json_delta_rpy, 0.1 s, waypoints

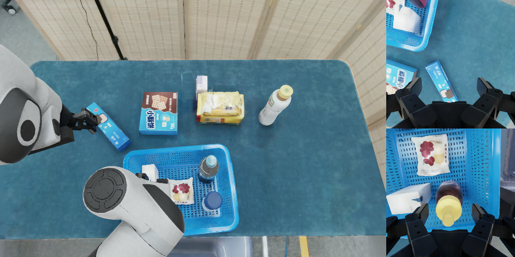R 268 139 159, 0 0 -100, -100 -6 0, 66. L 413 325 273, -1 0 -100, -42 91 0, 85. Camera 239 3 854, 36 3 -93, 9 -100 1

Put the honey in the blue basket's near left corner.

{"right": {"position": {"x": -0.7, "y": -0.9, "z": 59.8}, "rotation": {"roll": -0.5, "pitch": 0.0, "yaw": 0.1}}, "left": {"position": {"x": 0.6, "y": 0.4, "z": -0.1}, "rotation": {"roll": 0.0, "pitch": -0.1, "yaw": 0.1}}}
